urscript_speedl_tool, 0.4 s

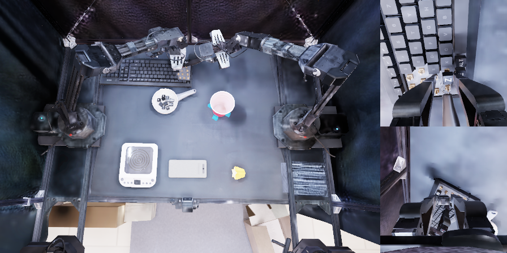R 65 901 547, -53 83 16, 27 35 -90, 23. L -56 967 543, -3 100 0, 5 1 100, 23. Camera 1004, -1 97 25, 100 1 0

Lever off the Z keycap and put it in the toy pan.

speedl(in_tool([0.000, 0.000, 0.000, 0.00, 0.00, 0.00]), a=5) # right
rq_move(255) # right
speedl(in_tool([0.001, 0.000, 0.002, 0.00, 0.00, 0.00]), a=5) # left
rq_move(154) # left
